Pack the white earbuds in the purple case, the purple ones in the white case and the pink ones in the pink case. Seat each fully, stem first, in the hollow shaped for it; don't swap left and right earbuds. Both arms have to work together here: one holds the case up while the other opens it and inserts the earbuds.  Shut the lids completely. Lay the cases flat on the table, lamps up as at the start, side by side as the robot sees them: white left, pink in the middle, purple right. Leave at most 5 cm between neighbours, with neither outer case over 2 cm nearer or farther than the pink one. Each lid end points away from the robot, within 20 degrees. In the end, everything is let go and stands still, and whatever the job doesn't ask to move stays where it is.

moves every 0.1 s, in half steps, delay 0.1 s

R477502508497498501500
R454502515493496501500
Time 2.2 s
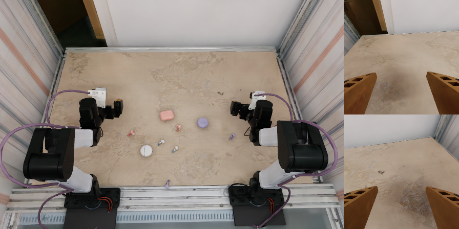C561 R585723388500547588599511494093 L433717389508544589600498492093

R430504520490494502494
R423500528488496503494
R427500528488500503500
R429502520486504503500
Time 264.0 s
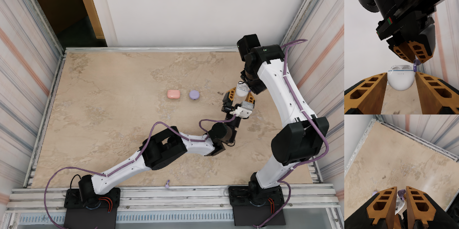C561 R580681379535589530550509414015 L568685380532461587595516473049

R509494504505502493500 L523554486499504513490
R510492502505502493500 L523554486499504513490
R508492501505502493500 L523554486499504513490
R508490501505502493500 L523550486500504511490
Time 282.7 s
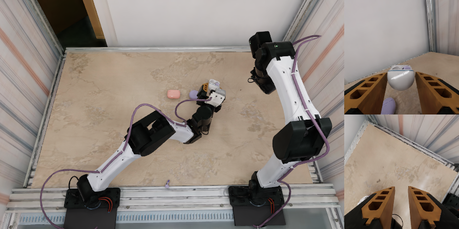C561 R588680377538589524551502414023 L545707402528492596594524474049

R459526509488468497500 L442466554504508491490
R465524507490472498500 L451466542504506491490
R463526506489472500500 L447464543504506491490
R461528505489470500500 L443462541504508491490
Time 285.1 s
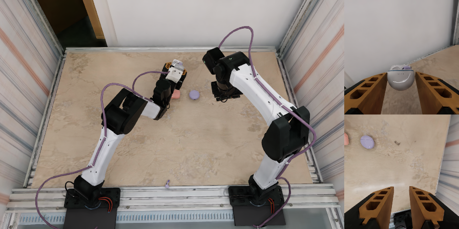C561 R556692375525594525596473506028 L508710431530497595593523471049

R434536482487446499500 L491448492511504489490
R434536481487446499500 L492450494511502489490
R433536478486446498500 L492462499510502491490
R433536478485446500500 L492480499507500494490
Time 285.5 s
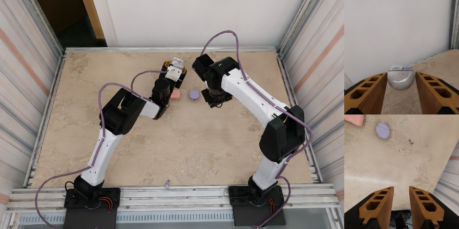C561 R548695373522594525590470532028 L508705430531493595593521471049

R435538474485446500500 L492490499
R437538473486446498500 L492494499
R436536471486444498500 L491494501
R437538469486444498500 L491496501
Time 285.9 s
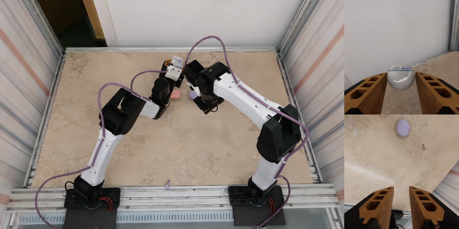C561 R540698370520595524577470556028 L508704430532492594593521471049

R439538465486446498500 L494496499
R440538463486446498500 L494496499
R439536461487446501500 L493496501
R439538459487446501500 L491496501
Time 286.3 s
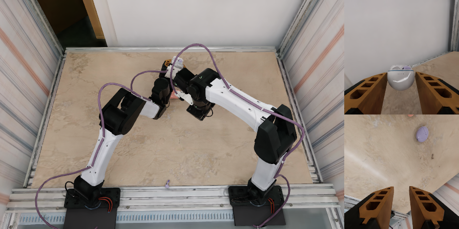C561 R533701365517596523558471576028 L508704430532491594593521471049

R440536457485446500500 L494496499
R439534454486444498500 L494496499
R440536453486444498500 L491496501
R442536447486444498500 L493496501
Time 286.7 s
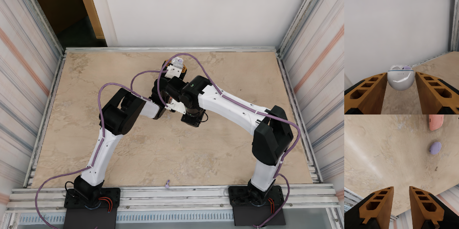C561 R524704359514597522532475591028 L508704430532491594593521471049

R443536445486446498500 L494496499
R445536441486446498500 L491496501
R445536440486446498500 L492496499
R449536437486446498500 L494496499
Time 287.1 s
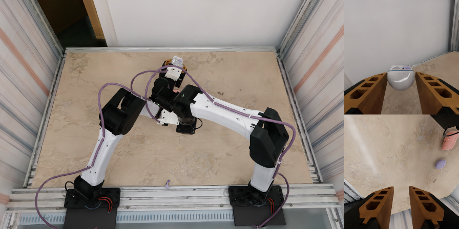C561 R518707353512597522509477597028 L508704430532491594593521471049

R451536436486446498500 L494496499
R452536434486446498500 L493496501
R451536431486446498500 L493496501
R454534428486446498500 L494496499
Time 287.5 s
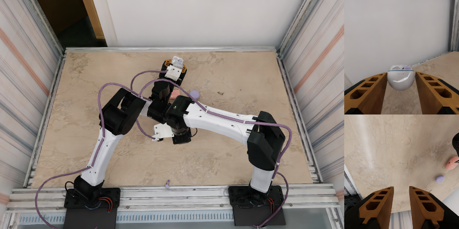C561 R511709345510597521482482597028 L508704430532491594593521471049

R456534425486446496500 L494496499
R461534423486446496500 L491496501
R462536421486446496500 L494496499
R467536419485446496500 L491496501
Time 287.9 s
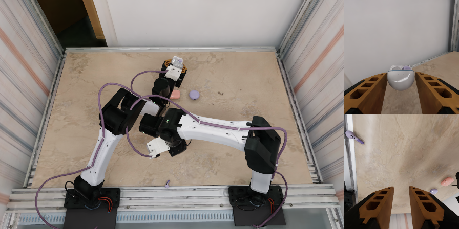C561 R504712334508598520453486587028 L508704430532491594593521471049

R469534419485448496500 L491496501
R472534418485448496500 L494496499
R475534415485446494500 L494496499
R480534415485446494500 L493496501
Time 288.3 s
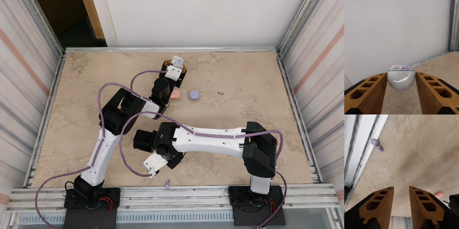C561 R500714325507598519434490574028 L508704430532491594593521471049

R482534414485446494500 L493496501
R487534414485446494500 L491496501
R488534417485448494500 L494496499
R493530436487462494500 L494496499
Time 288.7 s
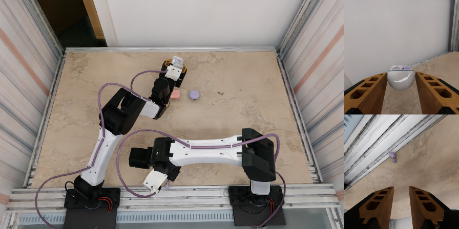C561 R496717312506598518414496551028 L508704430532491594593521471049

R495536446489470495500 L491496501
R499538452489474495500 L494496499
R502542451489476495500 L493496501
R500538454488478497500 L491496501
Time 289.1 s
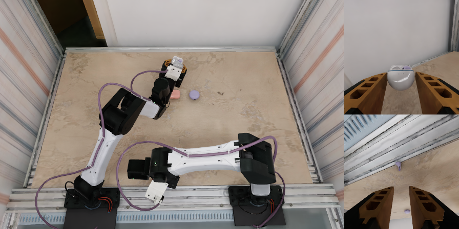C561 R496720307506598517408499538028 L508704430532491594593521471049

R500536465489486500500 L494496499
R501536472489492500500 L494496499
R501536477489494500500 L491496501
R499538476490496498500 L491496501
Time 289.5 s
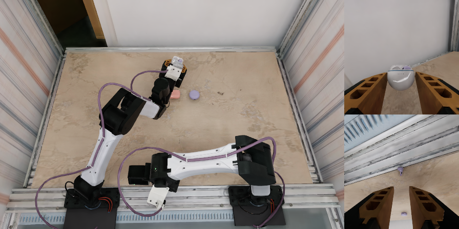C561 R496722305505598517406499534028 L508704430532491594593521471049

R499538476490496498500 L494496499
R501534477490496498500 L494496499
R504528476491496501500 L493496501
R504522476491496501500 L491496501
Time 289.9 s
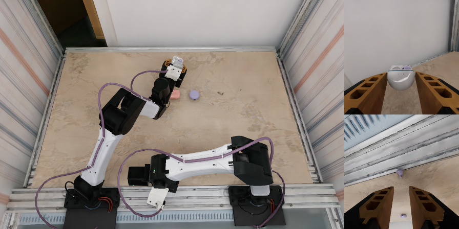C561 R495725305506598517406500533028 L508704430532491594593521471049

R504518476491498501500 L494496499
R501516477491498501500 L494496499
R503516477491498501500 L493496501
R503514477491498501500 L494496499
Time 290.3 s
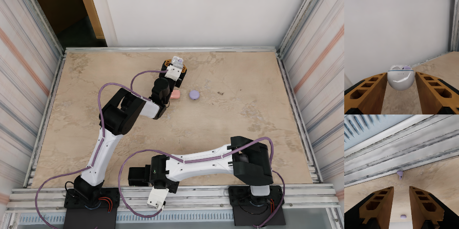C561 R495726305505598517406499533028 L508704430532491594593521471049

R503514477491498501500 L491496501
R505514478490498498500 L493496501
R506514476490498498500 L494496499
R505514478490498498500 L494496499
R505514478490498498500 L493496501
R505514478490498498500 L491496501
R505514478492498499500 L494496499
R505514478492498499500 L494496499
R504514480492498499500 L491496501
R505514483492498499500 L493496501
R505514483494498499500 L494496499
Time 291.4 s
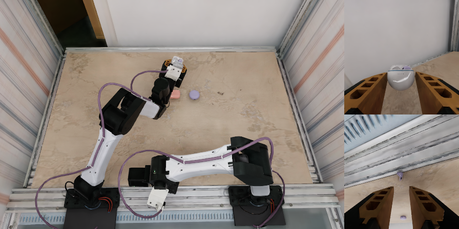C561 R495726304505599516406500533028 L508704430532491594593521471049

R504514485494498499500 L494496499
R504512485494498499500 L493496501
R503512484494498499500 L494496499
R504512485494498499500 L494496499
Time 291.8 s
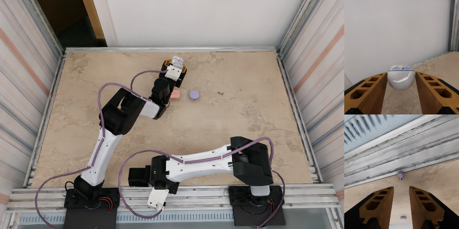C561 R495726304505599515406500533028 L508704430532491594593521471049

R504510485494498499500 L494496499
R504512485494498499500 L493496501
R504510486494498499500 L491496501
R504510486494498499500 L493498501
R504510486 L494498499
R504510486 L494498499
R504510486 L494498499
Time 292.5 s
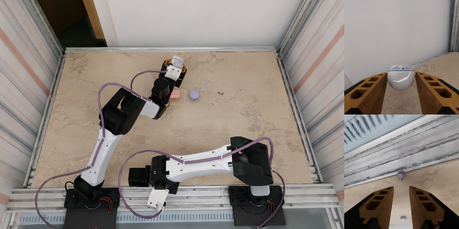C561 R495726304505599515406500533028 L508704430532491594593521471049

R503508488 L494498499
R500506489 L494498499
R499502493 L496498500
L497496501
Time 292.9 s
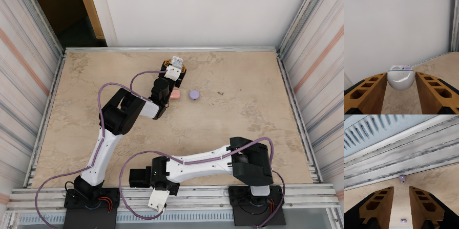C561 R496727302505599513405501532028 L507704430531491595593521471049

hold
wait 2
R501512498500494500500
R501524498500488500500
R500532496500486500500
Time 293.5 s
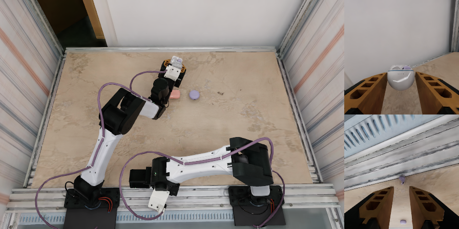C561 R496728302505599513405501531028 L507704430531491595594520471049

R495532496500484500500
R493526497499486502500
R493522497499490502500
R494518498499494502500
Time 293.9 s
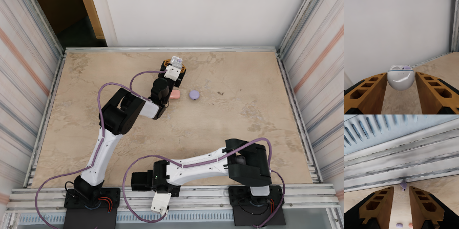C561 R496733301505599513403502524028 L507704430531490595594520471049

R493518495
R497520497
R497522497
R498516499
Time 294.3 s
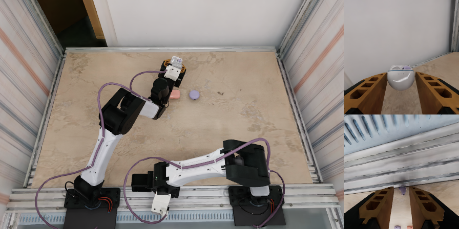C561 R496736301504599512403501523028 L507704430531490595594520471049

R498510499
R498504499
R498504499
hold
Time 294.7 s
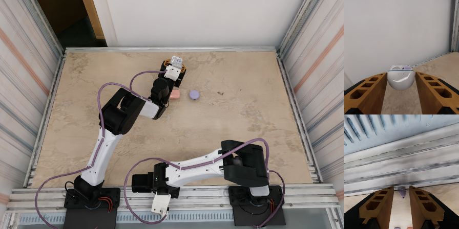C561 R495736301504599512403501523028 L507704430531490595594520471049

hold
R501504498
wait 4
R501504503
R501504503
hold
hold
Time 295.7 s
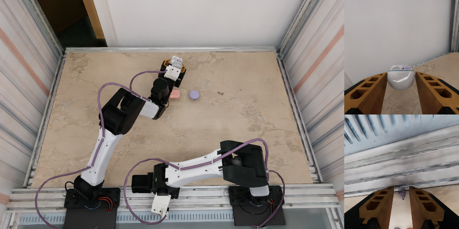C561 R495737300504599512403501522028 L507704430531490595594520471049

hold
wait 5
R502500501500500500484
R502500501500500500484
R497500501500500500490
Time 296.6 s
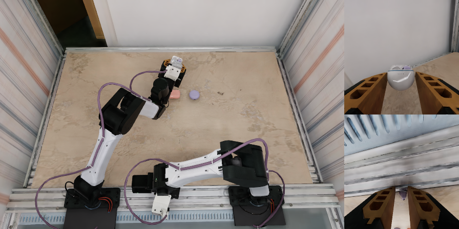C561 R496737300504599512402502522015 L507704430531490595594520471049

R497496501
R498496499
R498496499
R498496499502500501507
R497496501
R497472501
R498448504
R502424516501510503500
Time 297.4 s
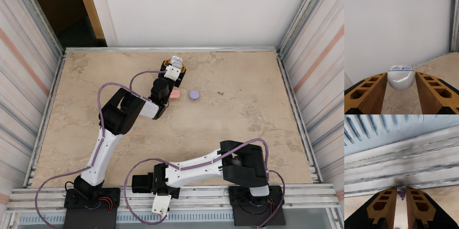C561 R496737300505599512402502522015 L507704430531490595594520471049

R505402528501518507500
R515400546501532513500
R524404560502544516500
R531416565503552519500
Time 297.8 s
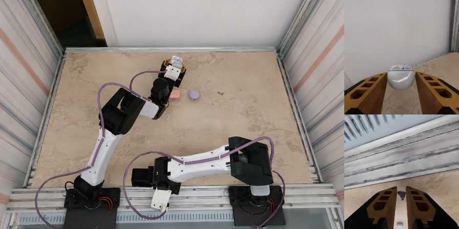C561 R496729305503599512404500528015 L507704430531490595594520471049

R536430563504554517500
R545438558503556514500
R549442558503558514500
R549442558502558516500
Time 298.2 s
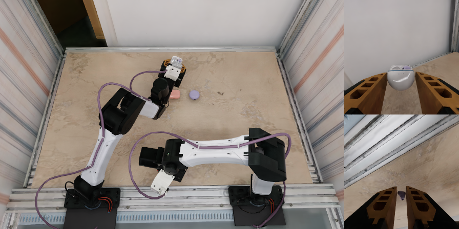C561 R501721316498599513416491554015 L507704430531490595594520471049

R550444556504558517500
R548444555504558517500
R547446553504558517500
R547446553504558517500
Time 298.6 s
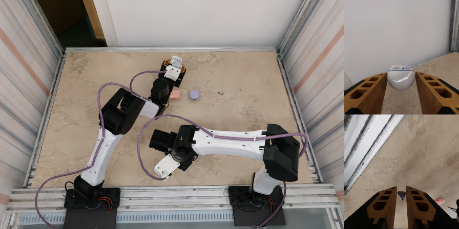C561 R507716325494599515432486572015 L507704430531490595594520471049

R548448551503558519500
R548448551503558519500
R548448551503558519500
R546448550503558519500
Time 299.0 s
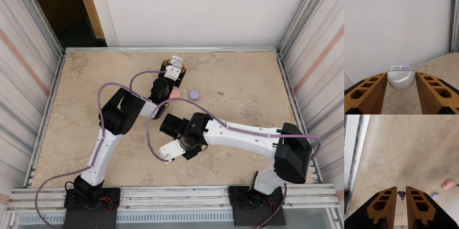C561 R514711334492598518455480587015 L507704430531490595594520471049

R545448547503556519500
R545448547505556519500
R543444547504558521500
R542440550506558522500
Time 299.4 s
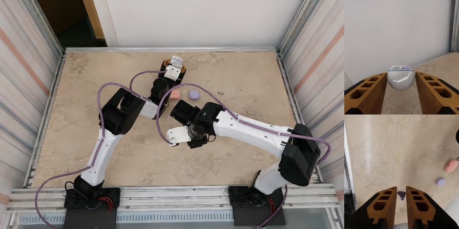C561 R522707344491597521484478596015 L507704430531490595594520471049

R541438552506558522500
R537432555507558525500
R534426558511558526500
R532422557512556527500
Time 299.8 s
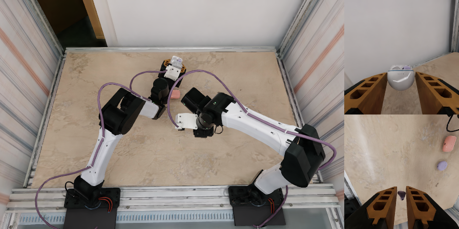C561 R529705351492597523508478597015 L507704430531490595594520471049

R532422557511556524500
R534420558511556524500
R536422559511558524500
R538428558509558524500
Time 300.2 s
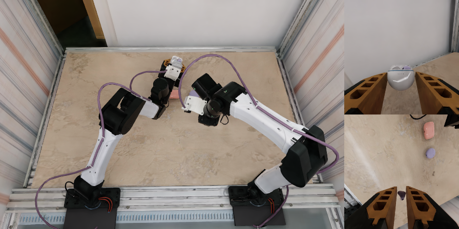C561 R536697361490595529538476589015 L507703430531490595594520471049

R539432556508558523500
R539434556508558521500 L520500489498504499490
R539440556507558520500 L539498480497508497490
R535444550507554518500 L563498464496514494490
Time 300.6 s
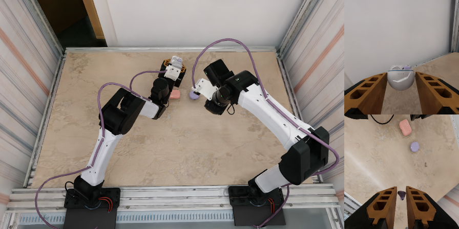C561 R542691369491594534560478577015 L507703430531490594594520471049

R534448547506550518500 L584498451494518493490
R529450539506544516500 L593502446492520492490
R529452539506542516500 L594502442492520494490
R529452539506542516500 L586506446489520495490
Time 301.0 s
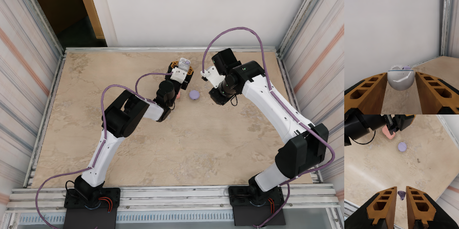C561 R548686376493593536578482561015 L519701423539488591592515463049

R528452540506542516500 L581510448488518497490
R530452541509542515500 L583514444486518496490
R531452539509542515500 L585516438486518496490
R532452538507542514500 L584520436486518498490
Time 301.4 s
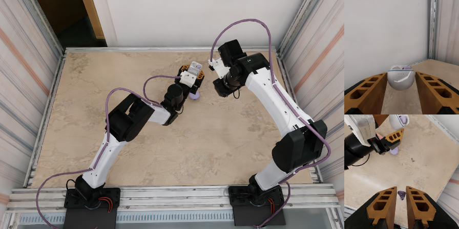C561 R552684381495592538587486548015 L529699416546488588589510455049

R533452540509544515500 L582518435486518498490
R535454541507544514500 L578516435486518498490
R536456537507542514500 L573514436486516498490
R538454538509544515500 L573508436488516497490
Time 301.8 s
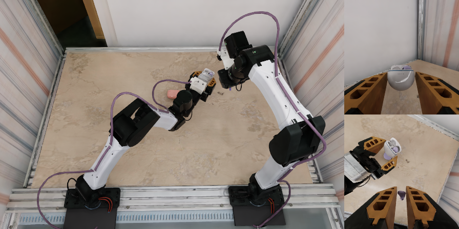C561 R556680387497592540594490531015 L541699407554489583584505446049

R539456536509544515500 L576504435493516497490
R538456534510542513500 L572504437495514496490
R540458534510542513500 L573496442503510493490
R540458533510542513500 L570492447508506491490
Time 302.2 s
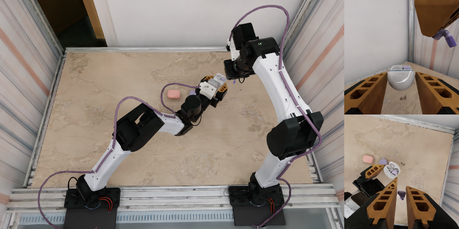C561 R562677392499591541599495512015 L553693396562485577578500438049

R536462528509536510500 L557502459508504491490
R532464522509532510500 L546520468510498491490
R526466515508528508500 L539550475510494498490
R520468515508522506500 L535564480508494501490
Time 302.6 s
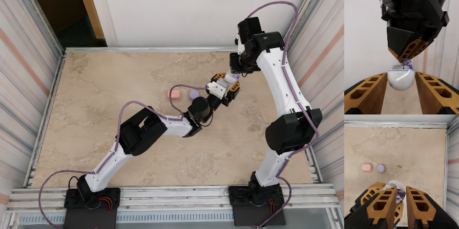C561 R566675395501591542600499499015 L560681391561472574576496435049

R514472513509516504500 L535560474507496503490
R508472512509512504500 L536556467507498503490
R504478511511510505500 L533556468504500506490
R502484510512510503500 L530556470503502508490
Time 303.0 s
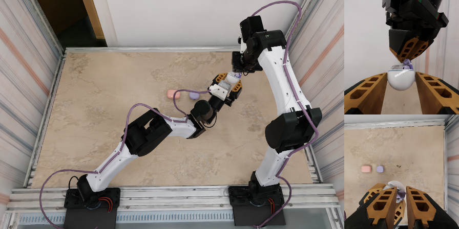C561 R568675395502591541600500495015 L561681391556465575579495439049

R501492509512510503500 L530556471501504509490
R499496508512510503500 L530556471501506509490
R501488507512508503500 L530548471501506507490
R499482506514508504500 L529536469502506505490
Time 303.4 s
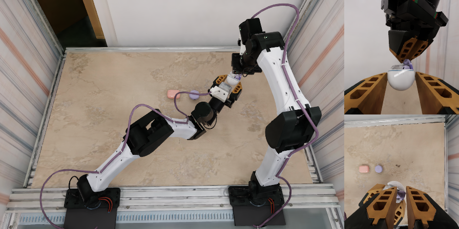C561 R568679396503592539600499493015 L561684391556467576579497439049

R498482504515508504500 L526532470502506505490
R497484503514508504500 L527532468502506505490
R497482503512508503500 L527530468503506503490
R497480503511506505500 L526528470503506503490
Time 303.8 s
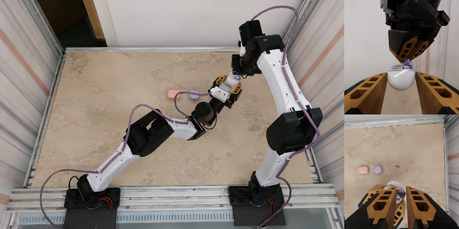C561 R568679396504591541600499493015 L562685391557467576579497439049

R497480503511506505500 L524528469503506503490
R495480502509506504500 L524528469503506503490
R495480502509506504500 L525528467503506503490
R495478502509506504500 L525528467503506503490
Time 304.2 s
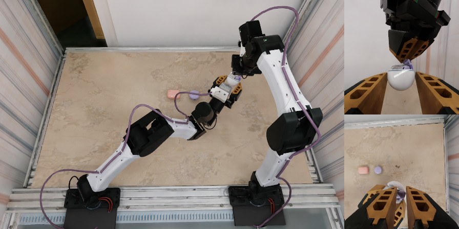C561 R568679396504591541600499493015 L562685392557468576580497440049

R495480502509506504500 L525528467504506502490
R495478502509506504500 L525528467504506502490
R495478502509506504500 L525526467504506502490
R495480502509506504500 L525526467503506503490
R495478502509506504500 L524526469503506503490
R497478503509506504500 L525528467504506502490
R497478503509506504500 L525526467504506502490
R495478502509506504500 L525526467503506503490
R495480502509506504500 L524526469503506503490
R495478502509506504500 L524528469503506503490
R495478502509506504500 L524528469503506503490
R495478502509506504500 L525526467504506502490
R495478502509506504500 L525528467504506502490
R495478502509506504500 L525528467503506503490
R495480502509504504500 L524528469503506503490
R495480502510502502500 L524528469503506503490
R495482502508502501500 L527528468503506503490
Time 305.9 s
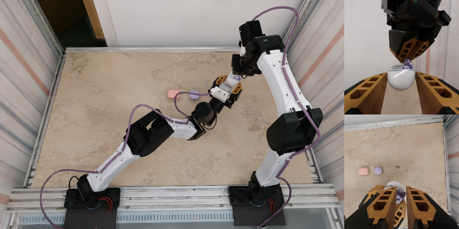C561 R568679396504591542600500490015 L561685391556467576580497440049

R497484503508500501500 L527530468503506503490
R497486503506500501500 L526532470502506505490
R497486503506500501500 L526532470502506505490
R496484505506500501500 L514518482501504503490
R498482506506500501500 L505506493500502500490
R498482506506498501500 L504504495
R498480506506498501500 L505504493
R499478508506498501500 L507504490
R499476508506498501500 L507504490
R501474509506498501500 L507506490
R494474513509500499500 L508506491
